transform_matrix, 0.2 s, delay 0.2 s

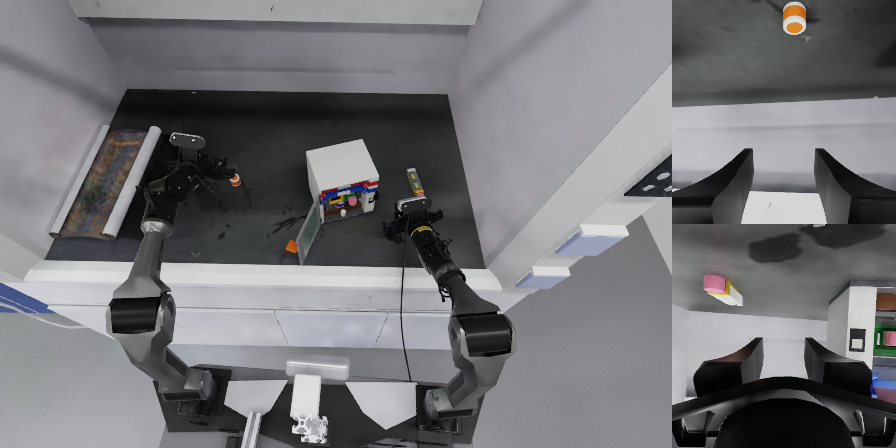R 490 -204 81, 89 22 -40, -27 96 -5, 37. L 522 309 202, 84 -11 -53, 12 99 0, 46. Camera -86 -37 940, 51 2 -86, 6 -100 1
right matrix: -0.374 -0.268 0.888 0.490 -0.155 0.962 0.225 -0.204 -0.914 -0.053 -0.402 0.081; gripper: 0.037
left matrix: -0.527 0.125 0.841 0.522 0.064 0.992 -0.107 0.309 -0.848 -0.003 -0.530 0.202; gripper: 0.046

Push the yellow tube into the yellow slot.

right matrix: -0.357 -0.249 0.901 0.534 -0.133 0.968 0.214 -0.250 -0.925 -0.044 -0.378 0.083
left matrix: -0.527 0.124 0.841 0.522 0.063 0.992 -0.108 0.309 -0.847 -0.004 -0.531 0.202
